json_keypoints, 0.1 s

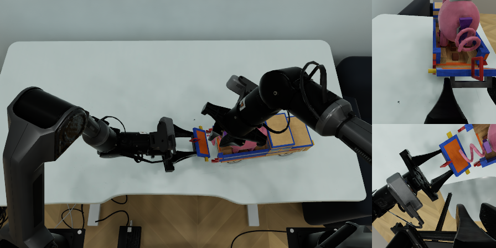R 227 -71 256, -5 38 -93, -38 -86 -33, 23. L 262 -14 115, 14 -92 -36, -99 -15 0, 50. Camera -3 6 854, 40 -1 -92, 0 -100 1
{"right": {"points": [232.9, -116.5, 367.3, 234.7, -53.0, 263.3, 218.4, -89.8, 249.2]}, "left": {"points": [245.4, 96.5, 157.9, 228.1, -19.6, 115.1, 296.8, -9.1, 115.3]}}

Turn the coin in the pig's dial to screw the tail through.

{"right": {"points": [239.9, -120.7, 365.1, 238.3, -62.3, 258.2, 230.6, -101.1, 245.2]}, "left": {"points": [247.5, 93.7, 158.9, 251.2, -19.5, 117.1, 277.7, -15.7, 117.4]}}
